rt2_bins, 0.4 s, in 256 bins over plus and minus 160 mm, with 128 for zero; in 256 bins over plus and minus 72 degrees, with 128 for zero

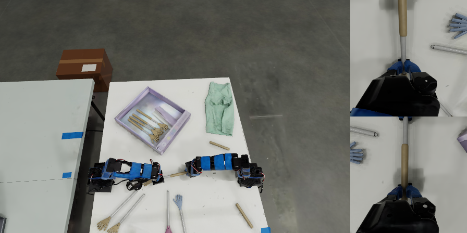R 17 -55 40, 1 21 -98, 97 22 5, 12. L -26 75 36, 0 -5 -100, -98 -21 1, 8. Camera -162 14 911, 47 -1 -88, 0 -100 1

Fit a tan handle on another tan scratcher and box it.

0 126 140 126 124 128 128 255 130 117 124 129 128 128 255
